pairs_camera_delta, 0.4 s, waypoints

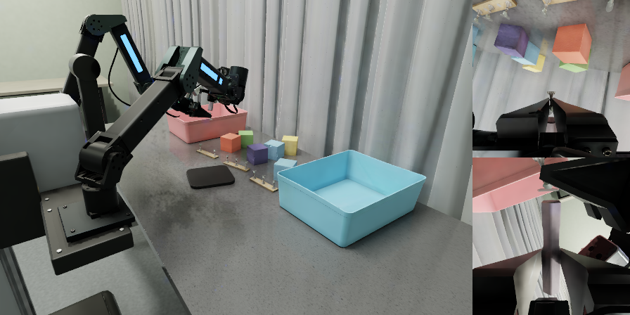R -90 -236 1176, -49 -15 86, -86 -11 -50, 20. L -109 -161 1184, 87 33 37, -35 -14 93, 5. Camera 470, -1 -92 -39

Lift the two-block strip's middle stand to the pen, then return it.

R: position x=+0 y=+0 z=+0 rotation rx=+0.1 ry=+0.0 rz=+0.0 grip=-20 | L: position x=-12 y=+14 z=-1 rotation rx=+0.1 ry=-0.1 rz=+0.0 grip=-5
